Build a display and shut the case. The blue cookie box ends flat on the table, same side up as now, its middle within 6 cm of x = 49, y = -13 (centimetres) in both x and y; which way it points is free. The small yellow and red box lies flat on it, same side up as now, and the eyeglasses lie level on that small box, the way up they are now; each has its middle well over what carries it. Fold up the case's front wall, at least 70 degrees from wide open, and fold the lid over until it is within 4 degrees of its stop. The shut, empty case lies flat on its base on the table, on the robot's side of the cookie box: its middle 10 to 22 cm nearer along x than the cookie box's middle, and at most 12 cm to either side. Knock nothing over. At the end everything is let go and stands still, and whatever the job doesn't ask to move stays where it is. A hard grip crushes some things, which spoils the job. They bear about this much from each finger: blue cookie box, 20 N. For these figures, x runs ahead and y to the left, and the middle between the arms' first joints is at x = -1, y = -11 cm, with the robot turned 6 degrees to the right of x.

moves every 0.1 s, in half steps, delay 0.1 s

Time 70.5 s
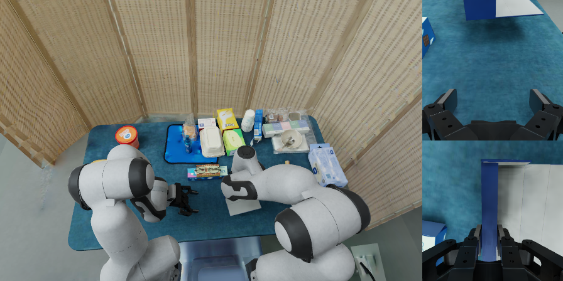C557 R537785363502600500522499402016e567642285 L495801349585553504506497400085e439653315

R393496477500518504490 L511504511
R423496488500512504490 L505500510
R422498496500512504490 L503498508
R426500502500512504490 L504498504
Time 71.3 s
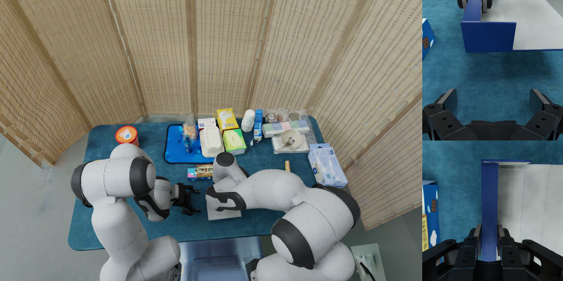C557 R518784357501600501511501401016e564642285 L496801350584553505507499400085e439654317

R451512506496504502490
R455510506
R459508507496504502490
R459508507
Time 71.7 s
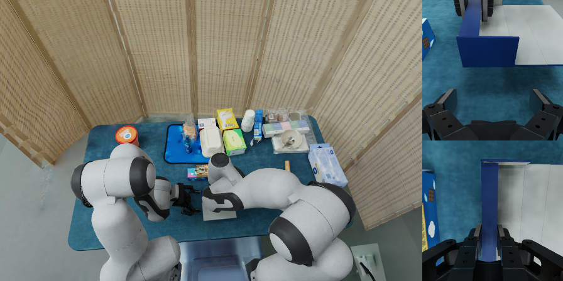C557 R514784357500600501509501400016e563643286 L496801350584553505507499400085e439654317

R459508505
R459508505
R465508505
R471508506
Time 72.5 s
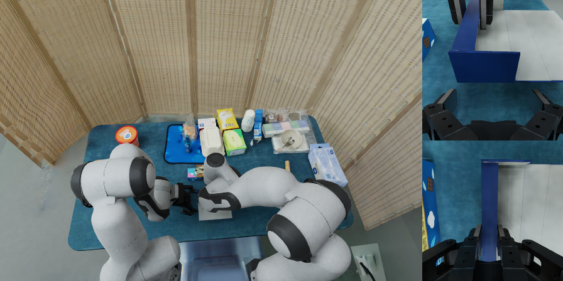C557 R509785357500600500508500400016e562644289 L496801350584553506507499400085e439654317

R494504502
hold
R504498498
R504496498
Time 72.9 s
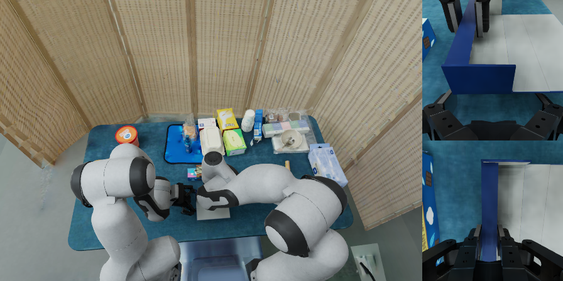C557 R508786358500600499508499400016e561644291 L496801350584553506507499400085e439654317

R504494498
R504494498
R504494498
R504494498
R504494498
R504494498
R504504500
R504514500
R504524500
R502536498
R500546496
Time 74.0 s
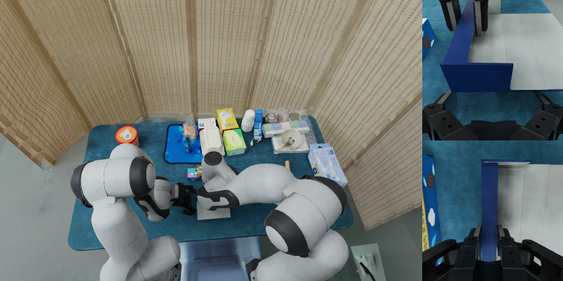C557 R509786358501600500508500400016e561645292 L496801350584553506507499400085e439654317

R496554496
R495558494
R495556494
R495546494
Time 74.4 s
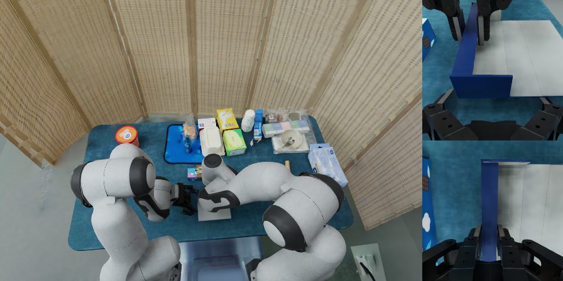C557 R509791358502600500508500400017e560646295 L496801350584553506507499400085e439654317

R495544492
R495540492
R493540489
R493538491
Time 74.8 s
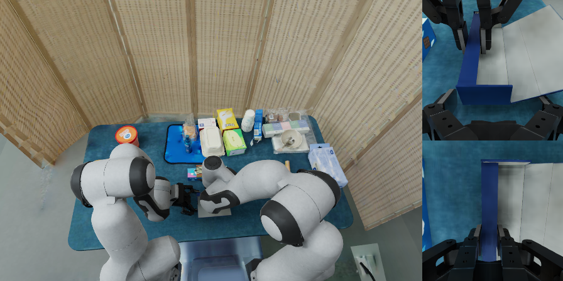C557 R509794357502600500508500400017e560647297 L496801350584553506507500400085e439654317

R493538491
R493540491
R493538491
R493534493
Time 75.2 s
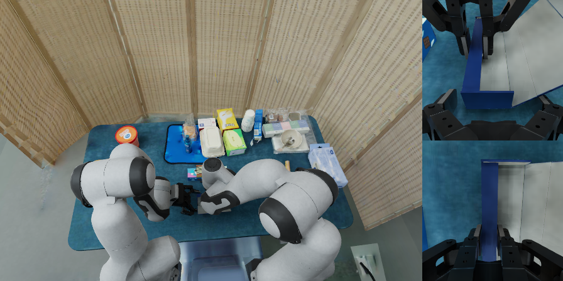C557 R509796357502600500508500400017e559648299 L496801350584553506507500400085e439654317

R493528493
R494524496
R494520496
R494520496
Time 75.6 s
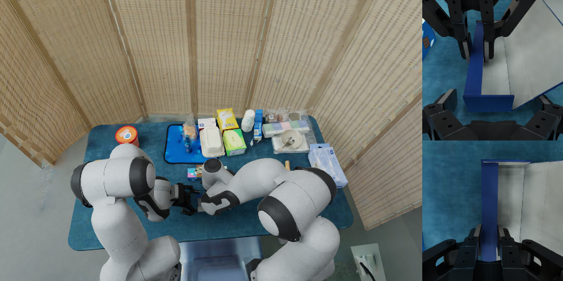C557 R509797357501600500508500400017e559648300 L496801350584553506507499400085e439654317

R494518496
R496516496
R498510498
hold
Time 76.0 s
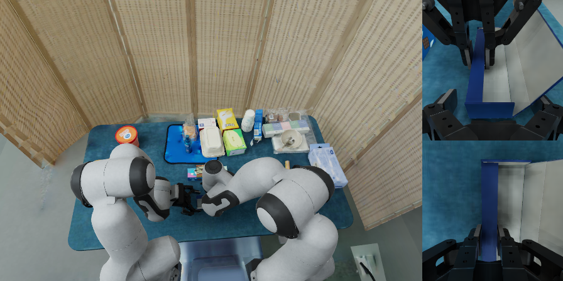C557 R508800356500600499507499400017e558649302 L496801350585553506507499400085e439654317

R500496502
R500494502
R500494502
R500494502
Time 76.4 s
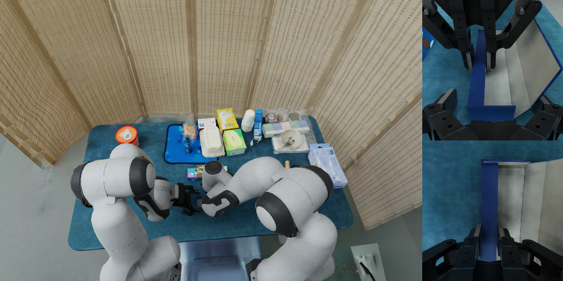C557 R508800356500600499508499400017e558650303 L496801350585553506507499400085e439654317

R500494502
R500494502
R500494502
R500494502
R500494502
R500494502500502498514
R502494502500502498511
R502496502500502498511
R504498500
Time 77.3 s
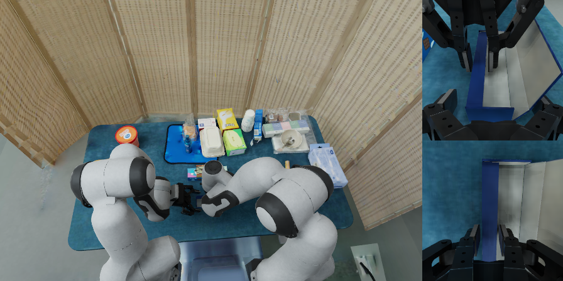C557 R508799356500600500507500400028e558649302 L496801350585553506507500400085e439654316

R504500498
R504502498
hold
hold
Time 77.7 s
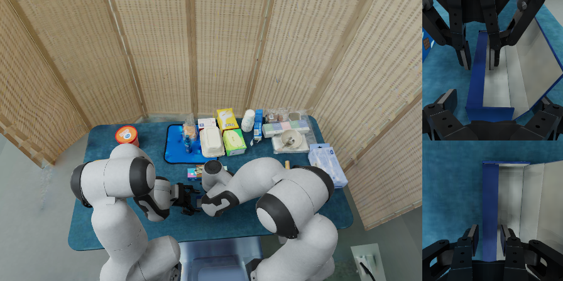C557 R508799356500600500506500400027e558649302 L496801350585553506507500400085e439654316

hold
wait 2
R498478500 L494500498
R498456500 L488498497
R498426500 L484498499
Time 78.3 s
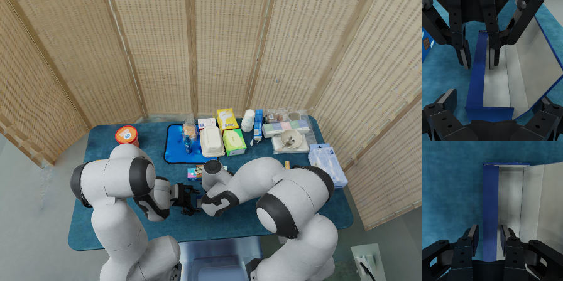C557 R509798356501600500506499400027e559648300 L496801350585553506507500400085e439654316

R498404496 L480496498
R500390496 L482496499
R506386495 L486496497
R510394495 L492496495
